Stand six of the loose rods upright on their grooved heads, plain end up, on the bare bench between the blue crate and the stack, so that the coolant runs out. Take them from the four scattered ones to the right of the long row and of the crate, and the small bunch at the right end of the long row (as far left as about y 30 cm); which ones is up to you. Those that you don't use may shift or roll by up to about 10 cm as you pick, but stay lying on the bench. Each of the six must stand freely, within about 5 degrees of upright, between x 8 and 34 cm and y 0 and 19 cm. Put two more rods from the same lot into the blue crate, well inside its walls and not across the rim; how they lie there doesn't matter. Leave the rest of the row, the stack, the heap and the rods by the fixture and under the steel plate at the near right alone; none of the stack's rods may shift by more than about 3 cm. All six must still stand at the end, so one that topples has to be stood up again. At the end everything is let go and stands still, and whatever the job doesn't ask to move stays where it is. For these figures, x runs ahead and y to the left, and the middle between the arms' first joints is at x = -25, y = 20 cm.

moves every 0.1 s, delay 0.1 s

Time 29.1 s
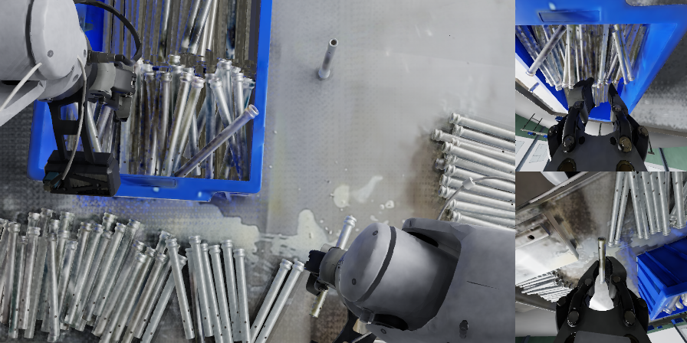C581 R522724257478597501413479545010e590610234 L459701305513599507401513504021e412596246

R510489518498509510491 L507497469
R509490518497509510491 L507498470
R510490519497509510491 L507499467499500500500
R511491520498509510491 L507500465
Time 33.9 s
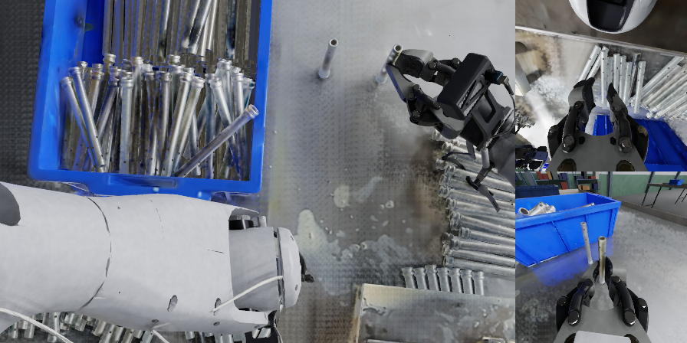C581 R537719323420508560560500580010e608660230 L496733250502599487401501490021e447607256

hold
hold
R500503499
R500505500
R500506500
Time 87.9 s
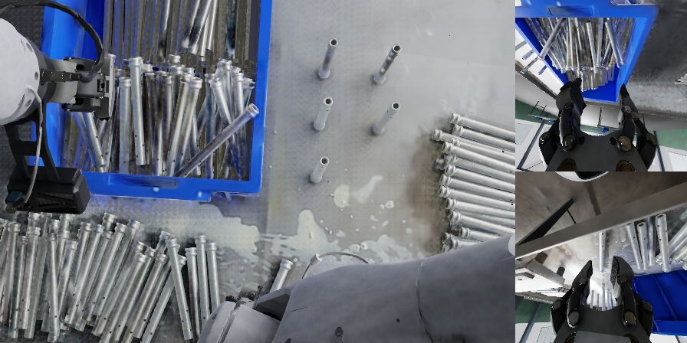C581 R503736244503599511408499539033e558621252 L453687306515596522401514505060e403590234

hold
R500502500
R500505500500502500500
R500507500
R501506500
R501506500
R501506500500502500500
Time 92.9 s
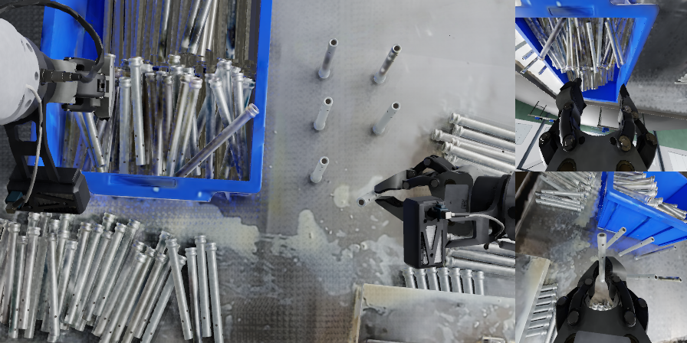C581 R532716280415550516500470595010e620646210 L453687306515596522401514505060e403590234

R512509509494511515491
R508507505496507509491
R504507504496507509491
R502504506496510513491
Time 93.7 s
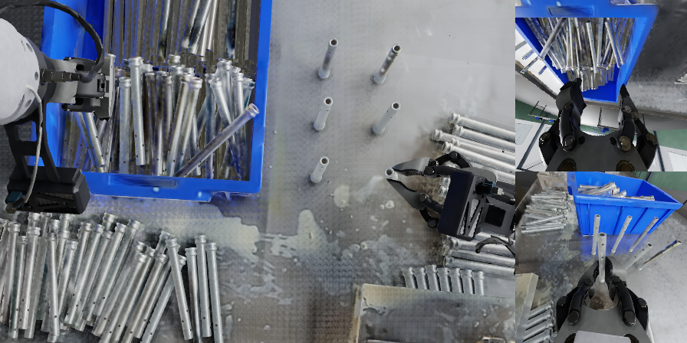C581 R535719286409523534531486594010e620652211 L453687306515596522401514505060e403590234

R496505500496507510491
R496504502496509513491
R497505500497505508491
R498504499498503504491
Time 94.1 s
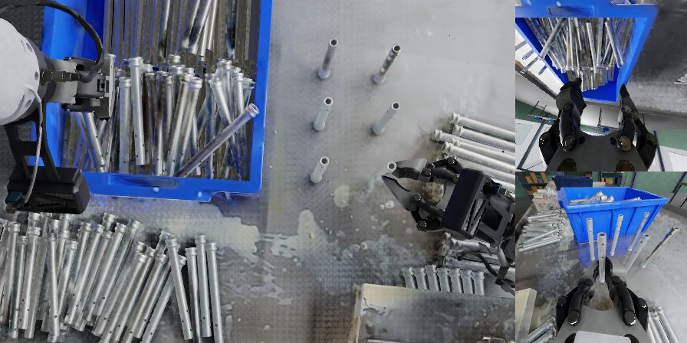C581 R534720287410512543542497590010e619656212 L453687306515596522401514505060e403590234

R499500501499503505491
R498500500499502504491
hold
hold
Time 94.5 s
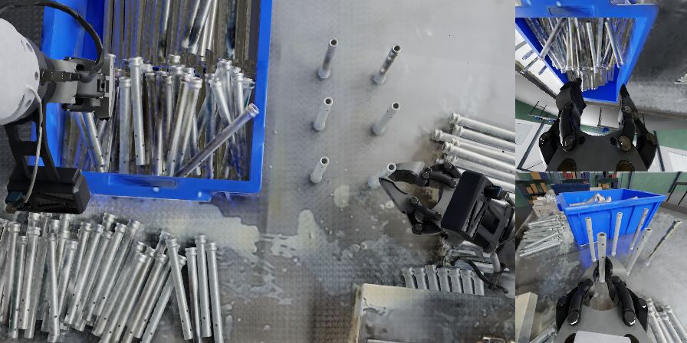C581 R534721287411509545545501589010e619657213 L453687306515596522401514505060e403590234

hold
R500501501
R500504501
R500506501
R500506500
R500505500
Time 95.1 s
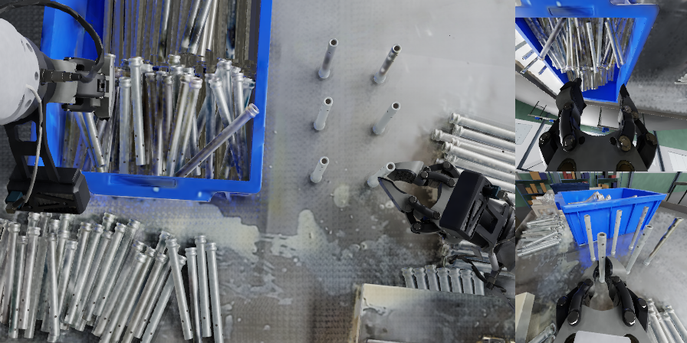C581 R534722287411508545546501589010e618658214 L453687306515596522401514505060e403590234

R500505500
R500500500
R500500500
hold
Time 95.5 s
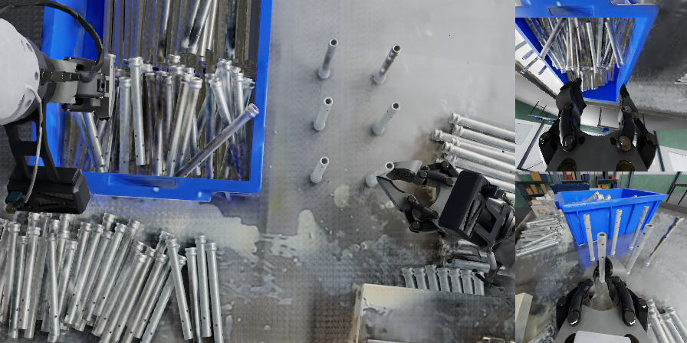C581 R534723288411508545545501589010e618658214 L453687306515596522401514505060e403590234

hold
R500500500500500501525
R500500500500500501525
R500501500500500500520
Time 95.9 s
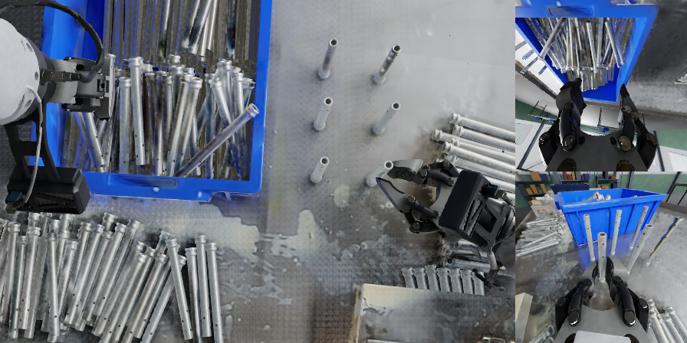C581 R534723288411508545546501589022e618658214 L453687306515596522401514505060e403590234

hold
hold
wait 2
R504499498
R507498496
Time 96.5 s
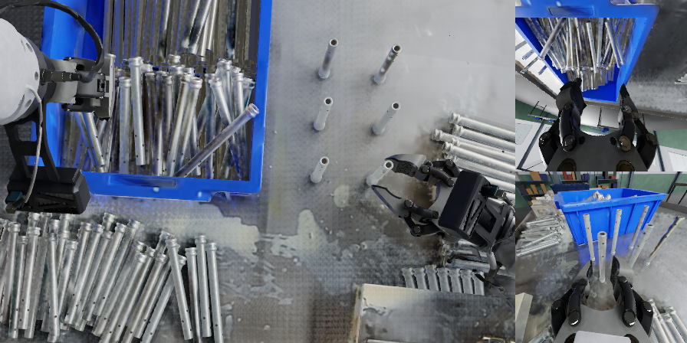C581 R534723288411508545545501589033e618658213 L453687306515596522401514505060e403590234

R513494492
R517490490
R522482489500501500526
R523476489500501500526
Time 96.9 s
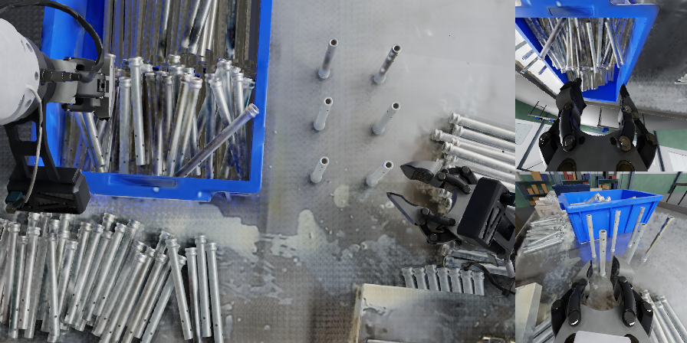C581 R539720285411508545545501589038e620657209 L453687306515596522401514505060e403590234

R520474491501501500517
R516474493
R510479496
R507484498
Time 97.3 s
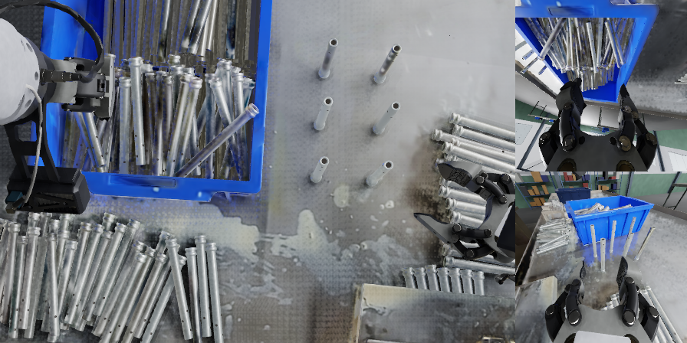C581 R546711281411508545546501589059e623653198 L453687306515596522401514505060e403590234

R504492499
R502497500
hold
hold
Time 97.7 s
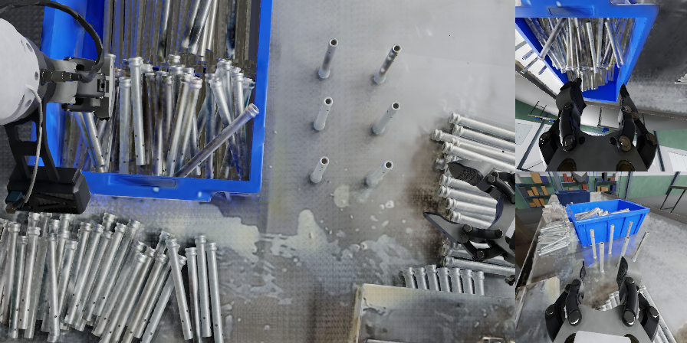C581 R547708281411508546546501589059e624653195 L453687306515596522401514505060e403590234

hold
hold
hold
hold
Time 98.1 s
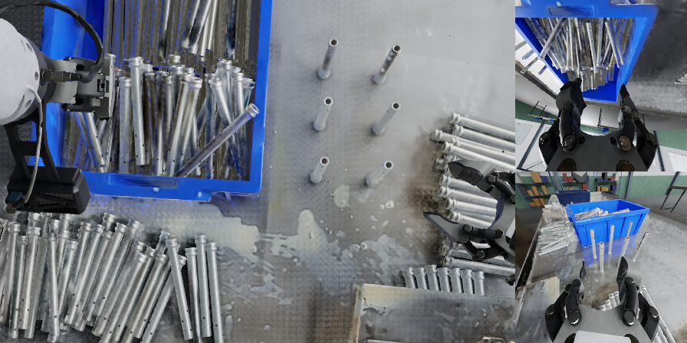C581 R547708281411508546546501589059e624653194 L453687306515596522401514505060e403590234

hold
hold
hold
hold
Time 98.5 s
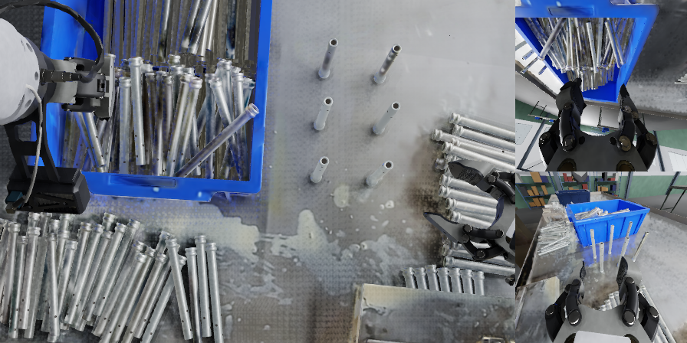C581 R547708281411508546546500589059e624653194 L453687306515596522401514505060e403590234

hold
hold
hold
hold
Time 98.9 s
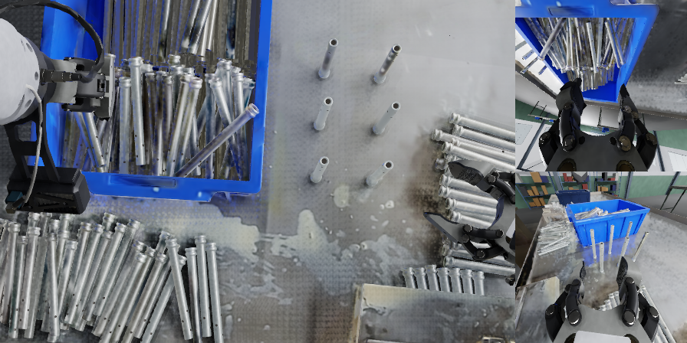C581 R547708281411508546546500589059e624653194 L453687306515596522401514505060e403590234

done
